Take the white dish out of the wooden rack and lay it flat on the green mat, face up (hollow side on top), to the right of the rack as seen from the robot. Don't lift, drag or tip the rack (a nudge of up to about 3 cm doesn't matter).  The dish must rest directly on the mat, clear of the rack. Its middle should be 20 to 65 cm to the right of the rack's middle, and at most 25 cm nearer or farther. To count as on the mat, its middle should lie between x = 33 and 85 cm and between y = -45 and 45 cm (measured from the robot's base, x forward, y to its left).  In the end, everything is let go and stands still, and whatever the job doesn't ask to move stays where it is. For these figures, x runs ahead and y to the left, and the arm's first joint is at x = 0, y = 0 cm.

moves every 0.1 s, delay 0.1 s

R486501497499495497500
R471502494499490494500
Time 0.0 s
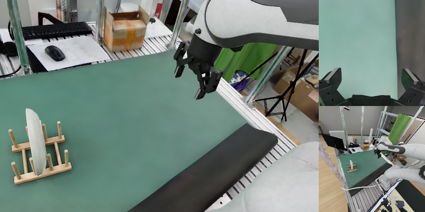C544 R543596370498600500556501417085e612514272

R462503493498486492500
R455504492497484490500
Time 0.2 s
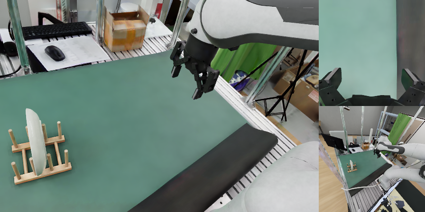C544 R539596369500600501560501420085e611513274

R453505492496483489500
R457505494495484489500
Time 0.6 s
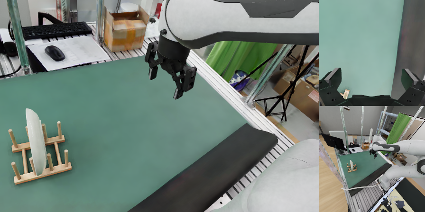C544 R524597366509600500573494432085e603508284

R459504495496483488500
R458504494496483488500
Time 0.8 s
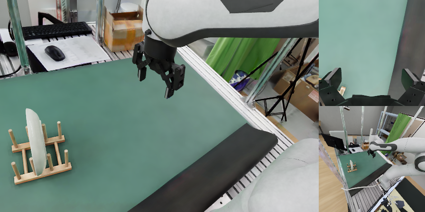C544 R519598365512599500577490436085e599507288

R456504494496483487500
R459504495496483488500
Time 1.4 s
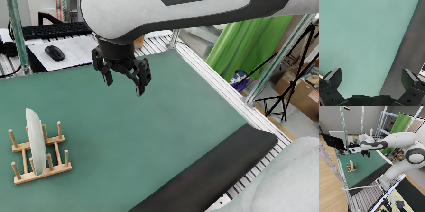C544 R500599361526597502587477457085e584505302

R455506495496483487500
R457505496496484488500
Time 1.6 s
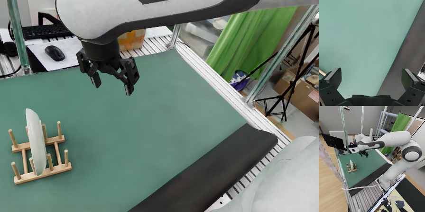C544 R492600359532595503590471466085e576507307

R455506495496483488500
R454506495496483487500
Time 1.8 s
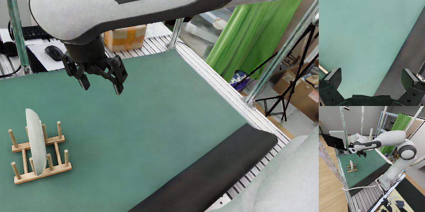C544 R487601358535594504590468472085e571508310

R456506496496484488500
R454507495496483488500
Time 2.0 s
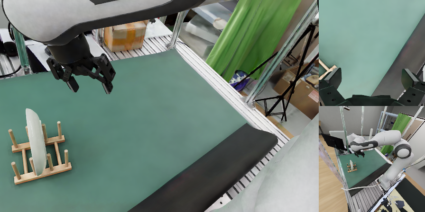C544 R479602357540592507591462482085e564511315

R452509495496483488500
R455508496497484488500
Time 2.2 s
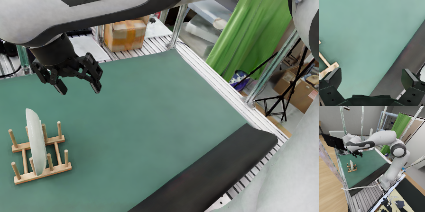C544 R475603356542590508590459488085e558514318

R453510495497484488500
R452511495497483487500
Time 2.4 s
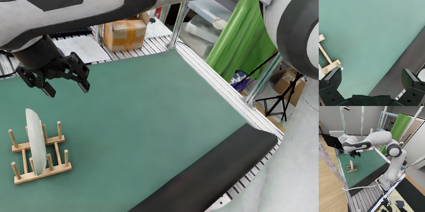C544 R467604354547588512588453498085e550519321

R455510495497484488500
R453513494496484488500
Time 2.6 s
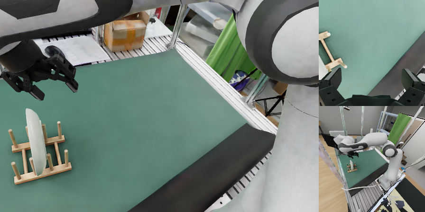C544 R462605353549586515586450504085e544523322

R455514494496485489500
R458514494497486489500
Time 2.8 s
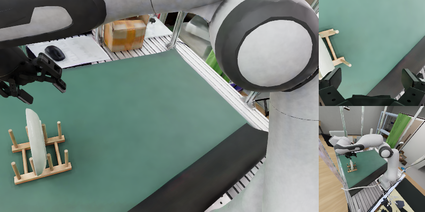C544 R454608351552583519582445514085e535531323

R468512497497490491500
R476514497498492492500
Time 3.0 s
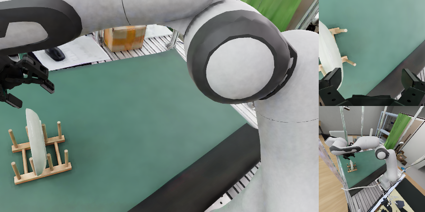C544 R449610350555581521579442519085e529537322

R482514499498493493500
R486513500498493494500
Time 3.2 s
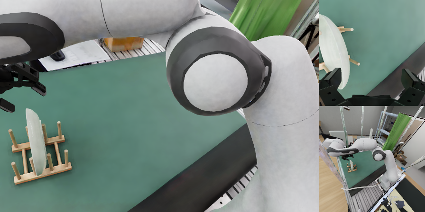C544 R446612349556580522577440523085e525542321

R489511500499493494500
R492509500499494495500
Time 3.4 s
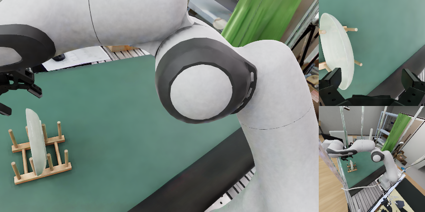C544 R444614349556579523575439526085e523545321

R494507500500495495500
R495506500500495495500
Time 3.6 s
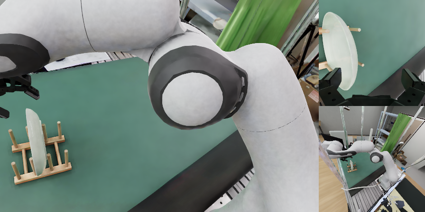C544 R443615348557579524574438528085e522547320

R495506500500495495500
R495507500500495495500
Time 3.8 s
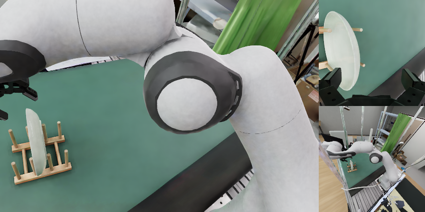C544 R442617348557578525572437530085e520549320

R497505501500496496500
R499503502501498496500
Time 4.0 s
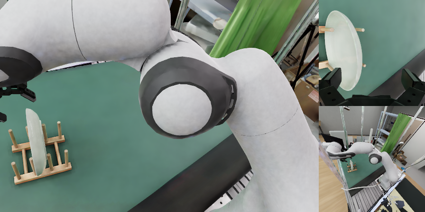C544 R442618347558578526571437531085e520551319

R501500502501499497500
R501498503
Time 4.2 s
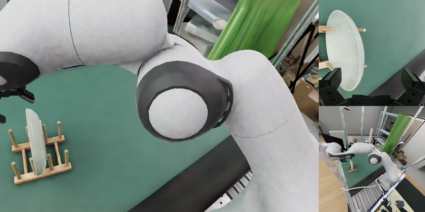C544 R441618347558577526571436531085e519552319

R501498503
R502498503
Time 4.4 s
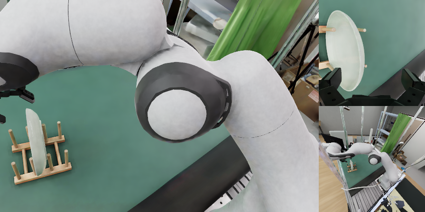C544 R441618347558577526571437531085e519552319

R502499502501499497500
R502500502501499497500
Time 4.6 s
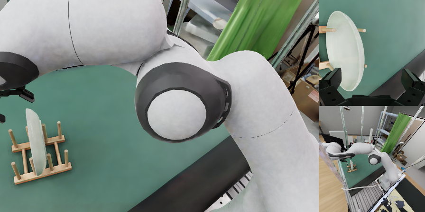C544 R441618347558577526571437531085e519552319

R502500502501499497500
R502499502501499497500
R502499502501499497500
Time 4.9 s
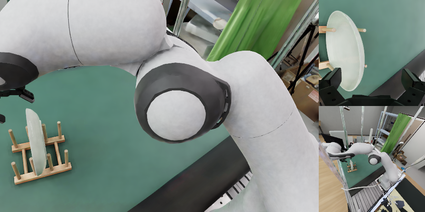C544 R441618347558577526571437531085e519552319

R502499502501498497500
R502499502501498497500
